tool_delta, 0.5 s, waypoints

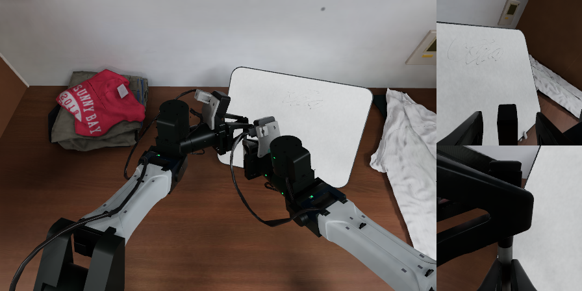R 69 597 340, -43 45 78, 90 15 41, 9. L 58 554 371, 89 17 42, 45 -43 -78, 40. Camera 811, 0 87 49, 100 0 0

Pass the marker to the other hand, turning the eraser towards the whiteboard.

R501500499500500500494 L500500500500500500463
